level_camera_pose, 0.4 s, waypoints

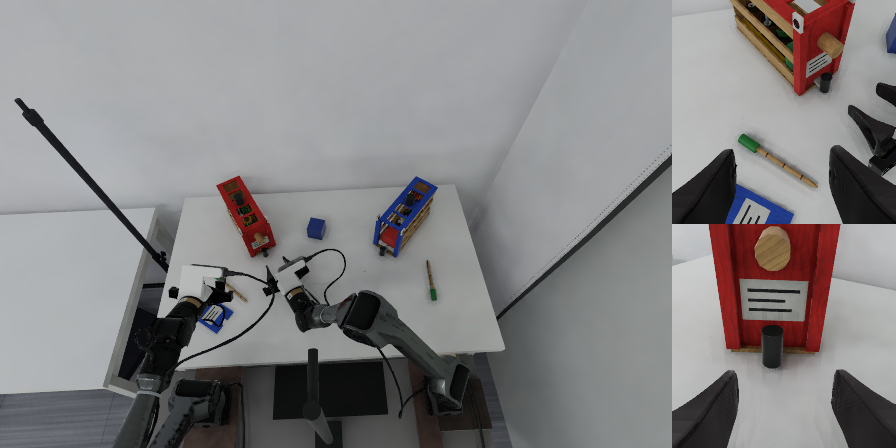R -200 983 510, -51 22 83, 85 -4 53, 51. L -328 822 384, 1 63 78, 100 6 -6, 50. Camera 1032, -2 83 56, 100 2 0
R450746378449522583585496553051 L418705346501563578600506494050

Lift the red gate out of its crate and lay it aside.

R447739379449514585586498551050 L418701349501557582600507494050
